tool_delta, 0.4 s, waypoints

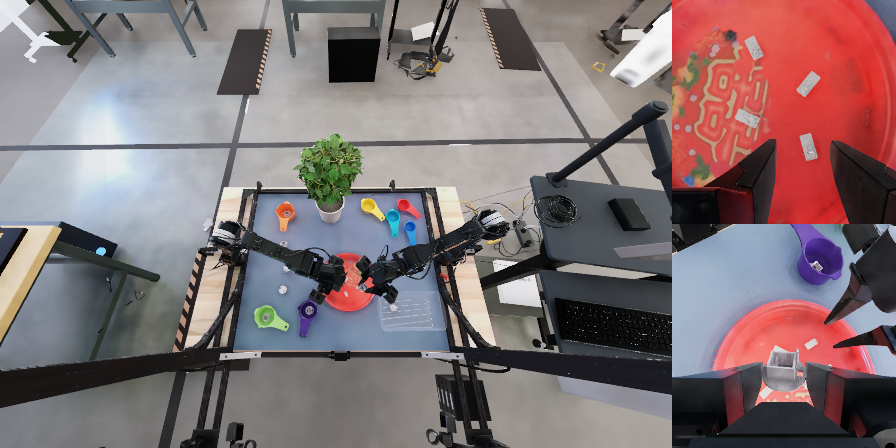R 102 894 161, -58 79 -21, -67 -31 67, 32. L -5 955 182, 42 90 -11, -48 12 -87, 28. Camera 1035, 0 90 43, 100 0 0

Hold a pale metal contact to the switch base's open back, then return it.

R500500500500500546468 L478508512497487476499
